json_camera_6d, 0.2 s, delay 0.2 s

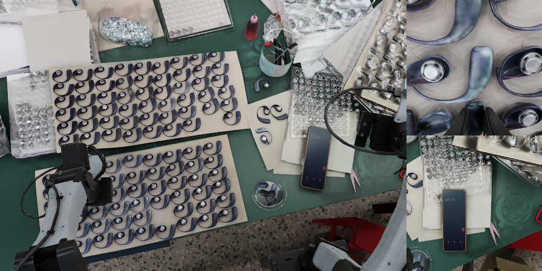R 370 -11 782, 9 -17 98, 98 17 -6, 98. L -279 161 1034, -1 25 97, 100 -8 3, 13. Camera 1049, 0 -31 -95
{"right": {"position": [0.370, -0.011, 0.782], "rotation": [0.162, -0.970, -0.181, 0.983, 0.175, -0.058], "gripper": 0.098}, "left": {"position": [-0.279, 0.161, 1.034], "rotation": [-0.086, -0.964, 0.252, 0.996, -0.082, 0.027], "gripper": 0.013}}

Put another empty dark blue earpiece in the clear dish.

{"right": {"position": [0.370, -0.011, 0.782], "rotation": [0.160, -0.970, -0.181, 0.983, 0.173, -0.057], "gripper": 0.098}, "left": {"position": [-0.240, 0.136, 0.972], "rotation": [-0.030, -0.999, 0.025, 0.999, -0.029, 0.041], "gripper": 0.000}}
